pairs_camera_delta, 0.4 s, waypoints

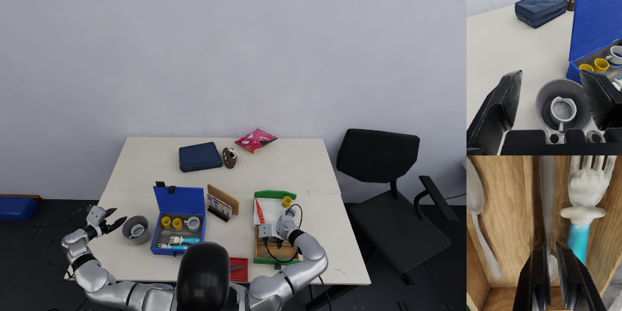R 191 361 991, -2 64 77, 2 -77 64, 11. L -436 225 893, 48 -35 80, 85 40 -34, 57. Camera 1008, 1 -66 -75

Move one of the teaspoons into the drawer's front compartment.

R: position x=+0 y=+2 z=+0 rotation rx=-0.5 ry=+0.1 rz=+0.1 grip=-11 | L: rotation rx=+0.1 ry=+0.1 rz=+0.0 grip=-1
